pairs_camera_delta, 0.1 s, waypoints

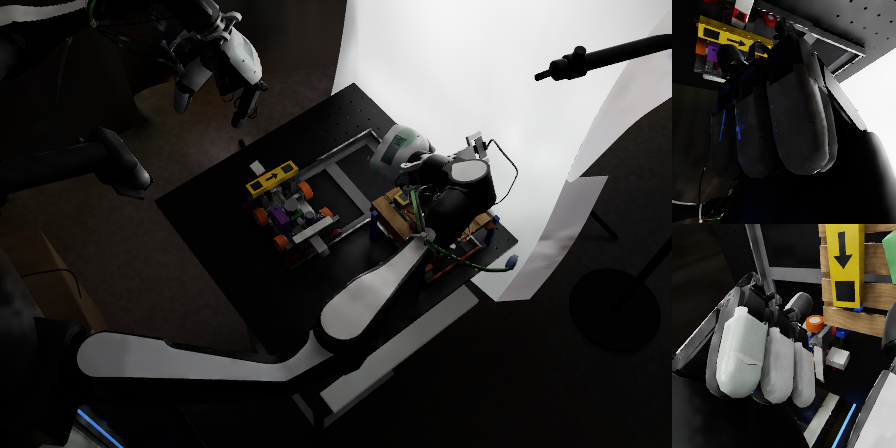R 131 -62 1191, -6 55 83, 64 66 -39, 59, tips 35 112 72, 37 30 79, 23 74 6, 39 72 -7, 54 70 -20. L -222 -195 1214, -21 98 6, 80 14 58, 87, tips 30 -130 77, 33 -17 81, 19 -74 13, 34 -73 0, 48 -73 -14. Camera 1142, 0 -51 -86

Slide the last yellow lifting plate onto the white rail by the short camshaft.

R: position x=-3 y=-3 z=+4 rotation rx=+0.0 ry=-0.3 rz=+0.4 grip=-19 thumb thumb_x=+0 thumb_y=-1 thumb_z=+0 index index_x=+0 index_y=+1 index_z=+0 | L: position x=+0 y=+0 z=+0 rotation rx=+0.2 ry=-0.2 rz=+0.1 grip=+5 thumb thumb_x=+0 thumb_y=+1 thumb_z=+0 index index_x=+0 index_y=-1 index_z=+0 ring ring_x=+0 ring_y=+0 ring_z=+0
